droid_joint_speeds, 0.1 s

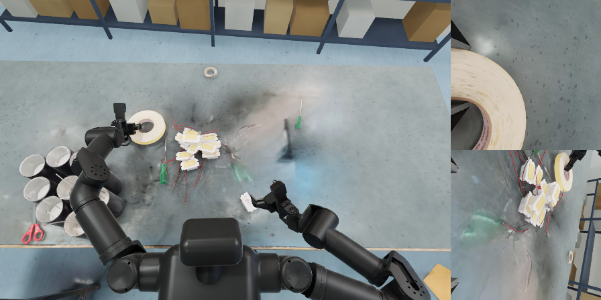R joints 82 -71 -59 -157 -74 21 -19, 316 -191 140, 70 46 -54, 54 -84 0, 107. L joints 77 140 36 -53 129 19 1, 670 439 39, 63 3 -77, 4 -100 0, 59. Camera 16 -32 1132, 43 -1 -90, 1 -100 1

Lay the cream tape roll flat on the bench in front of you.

[0.00, 0.00, 0.00, 0.00, 0.00, 0.00, 0.00, 0.00, -0.50, -0.29, -0.05, -0.58, -0.09, 0.16, 0.25, 0.83]
